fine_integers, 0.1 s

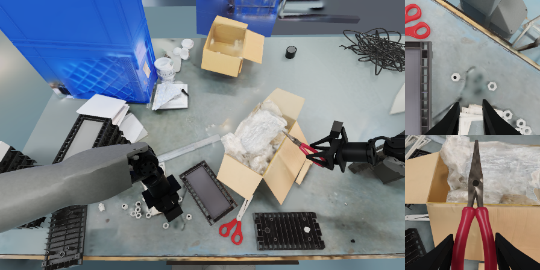R 470 -288 237, 35 66 -66, 85 -52 -8, 45. L 299 163 172, -35 -25 -90, -58 82 0, 23. Base. Head 0 58. Camera 160 62 819, 53 1 -85, 2 -100 0
47012,-28793,23747,-22098,-11818,-9398,4489,29914,16302,17169,8178,-25805,1897,2324,0,0,0,0,10163

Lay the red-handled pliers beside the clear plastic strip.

46610,-27476,22614,-22356,-11633,-8950,3780,29913,16274,17149,8191,-25798,1908,2425,0,0,6,0,10163
